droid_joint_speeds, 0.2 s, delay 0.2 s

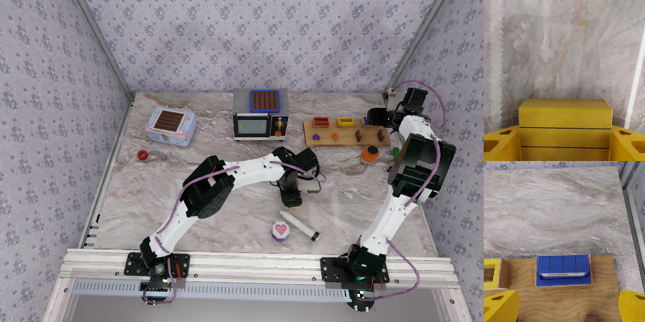R joints -22 119 90 -16 -16 -14, 533 -472 109, 73 -1 -69, -2 -100 -2, 65. L joints -59 133 106 -49 6 24, 245 -133 14, 3 -25 -97, -99 -11 -1, 50. Camera -167 13 906, 53 4 -85, 3 -100 -2

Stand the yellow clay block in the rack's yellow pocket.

[0.34, -0.55, -0.43, 0.16, 0.17, -0.09, 0.29, 0.18, -0.24, -0.09, 0.00, 0.52, 0.00, 0.59]
